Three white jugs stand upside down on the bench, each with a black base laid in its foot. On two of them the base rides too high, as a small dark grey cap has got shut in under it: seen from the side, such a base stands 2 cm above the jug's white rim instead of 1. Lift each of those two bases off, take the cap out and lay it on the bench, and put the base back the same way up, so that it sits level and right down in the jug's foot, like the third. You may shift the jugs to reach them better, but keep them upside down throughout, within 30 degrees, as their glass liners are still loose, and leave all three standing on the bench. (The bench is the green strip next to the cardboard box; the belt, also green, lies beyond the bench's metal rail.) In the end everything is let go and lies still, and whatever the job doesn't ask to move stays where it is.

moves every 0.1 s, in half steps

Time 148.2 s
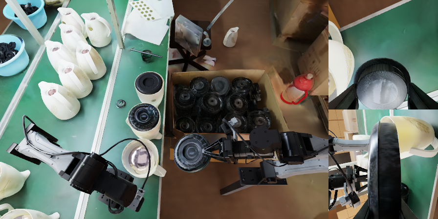C561 R534656297411544508544590496024 L466677265519598491456500410052

R443496504 L440496442497546495490
R425494505501500498490 L451530456502536501490
R417482506 L462560468505528504490
R410464508500500506490 L475596486508516509490
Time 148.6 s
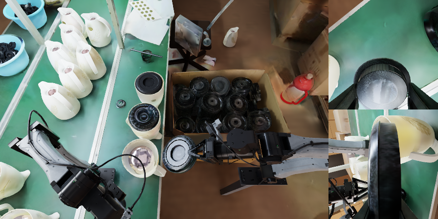C561 R522661297413549508549587496024 L458685256515598489439500421052

R410462508500500508490 L486612498509508511490
R408468508500500506490 L490618505509502511490
R407470510 L492620506509502511490
R407470512501500504490 L492624506506502508490
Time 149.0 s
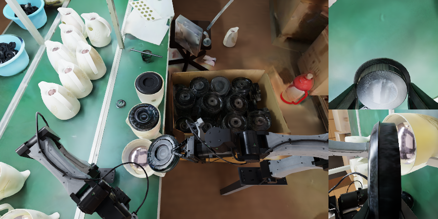C561 R507661298414551507550586496024 L458706256509599493438500422052

R407470512 L492626506504502507490
R413472512500500506490 L489606507503502505490
R422476510500500506490 L491590508
R431480508500502506490 L494568507
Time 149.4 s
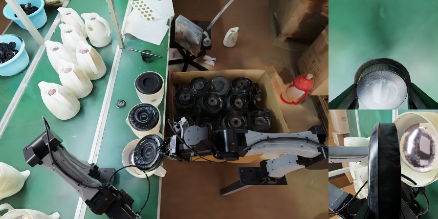C561 R494662299415552507552585496024 L457725256508599494438500422052

R435480508500502508490 L494554505
R445482509502502509490 L496544505
R454484507502502509490 L497540503
R469480507500502508490 L497524503
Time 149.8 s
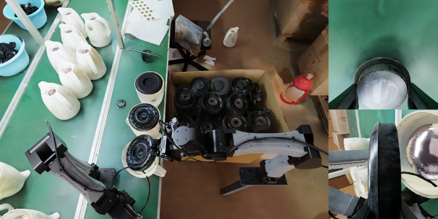C561 R487664299415552507552585496024 L456733257507600494438500422052

R477474506500502508490 L497510503
R484470506500502508490
R484470506500502508490
R486472506500502508490
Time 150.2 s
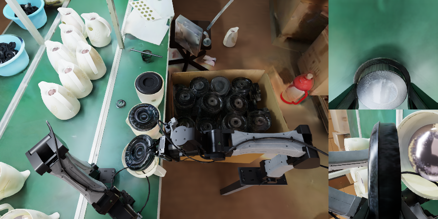C561 R487664300415551507551586496024 L456734257507600495438500422051

R486474506500502508490
R490480505
R493490502
R496496501
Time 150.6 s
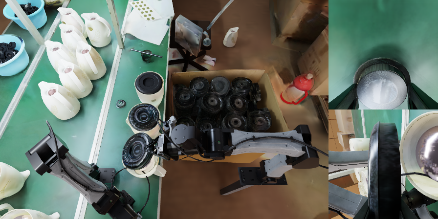C561 R485661300413549507549587496024 L456734257507600495438500422051

hold
hold
hold
hold
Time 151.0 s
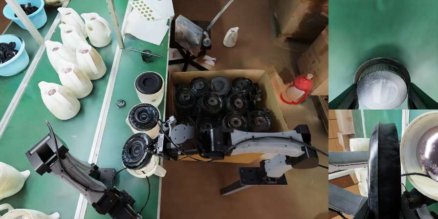C561 R485661300413549507549587495024 L456734257507600495437500422051

hold
hold
L500500500500500500520
L500500500500500500520
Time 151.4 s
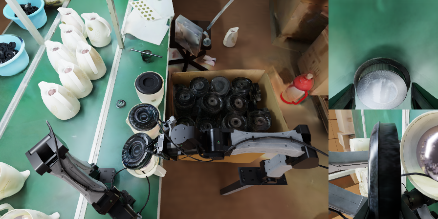C561 R485661300413549507549587495024 L456734257507600495437500422064

L500500500500500500513
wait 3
L500486500
L500472500
R498514501 L498442493499504498500
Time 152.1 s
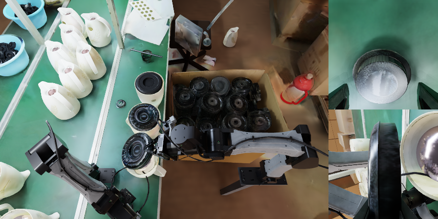C561 R485661300413548508548588495024 L454733259504600497437500422070

R493528502 L506416481495506494500
R493554502 L497396453492520491509
R495584503501500490490 L481392438492532491509
R497598503500500485490 L473384438490536491510
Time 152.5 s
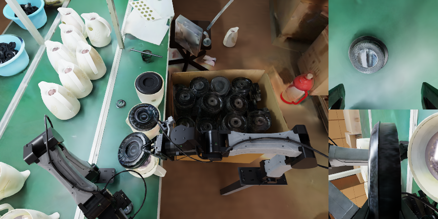C561 R482662300410544508543590495024 L450719254503600497428500431080

R499590502500500485490 L477378443488532490507
R501576502500498487490 L489368453483522487508
R501568502501498490490 L495364461481514486505
R501558502501498490520 L499362468481508486506
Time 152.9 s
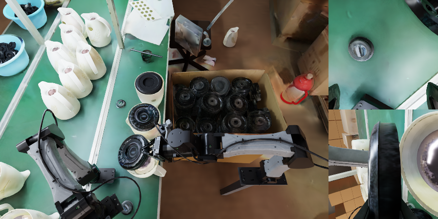C561 R480668301411544508544590495026 L447699248506600493420500440090

R502550501500498487520 L500362471481508486505
R511552499499498489513 L499374475483506489505
R519558499501498490500 L498386479484506489500
R528570498501498490500 L499414483488504492500
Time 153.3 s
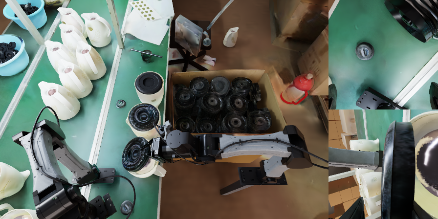C561 R480672301411545508545589495042 L446680245511598484418501443095

R536574498499498489500 L501436484492502493500
R538562499500498492500 L499464489
R540550499 L500478492
R523530501 L499486496
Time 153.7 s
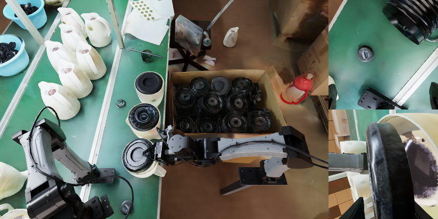C561 R483682301413548508548588495042 L446675244513598482417501444095

R506520500 L499488496
R494516500 L499488496
R485520502 L499488496
R485520500 L499490496
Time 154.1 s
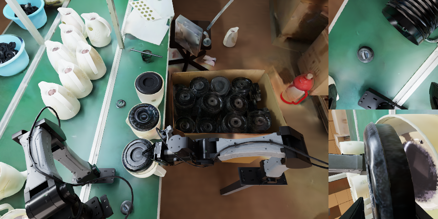C561 R482683301413548508548588495042 L446674244513597482417501444095

R492514500 L499494498
R498506499
R500504500
R511504499
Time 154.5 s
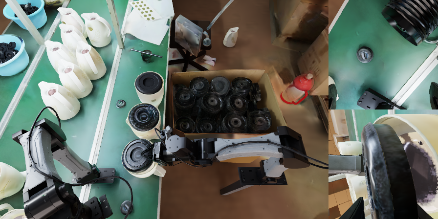C561 R481683301413548508548588495042 L446674244513597481417500444095

R520502498
R530500497
R540498493
R550494494
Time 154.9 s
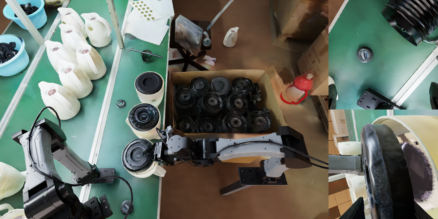C561 R483683301413548508548588495042 L446674244513597481417500444095

R552492493
R555496491
R557502492
R563500492
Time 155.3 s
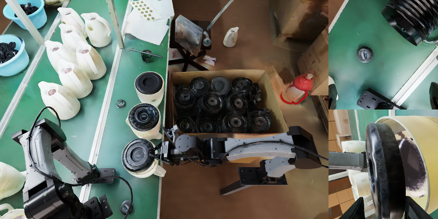C561 R489680301412547508547588495042 L446674244513597481417500444095

R567494491500498494500
R576472489501498496523
R583456489501498496523
R584446490501498498534
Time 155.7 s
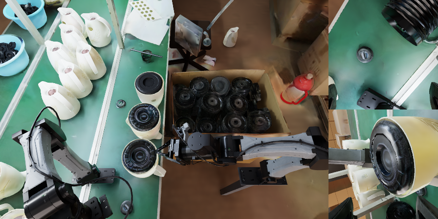C561 R499673300413548508548588495070 L446674244513597481417500444095

R583442489501498498524
R566456490501498498522
R550462492502498501511
R529472494501498502505
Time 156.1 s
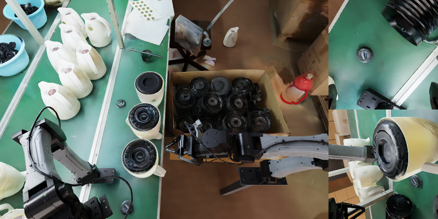C561 R508667299413549508549587495098 L446674244513597481417500444095

R518480495
R512488495
R512492495
R511492497
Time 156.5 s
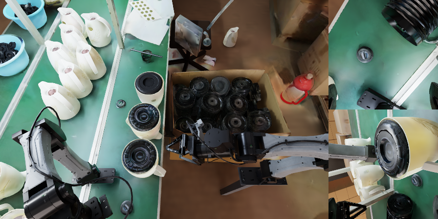C561 R509665299413549508549587495098 L446674244513597481417500444095

R511492499
R507496498
R503502497
R501504498
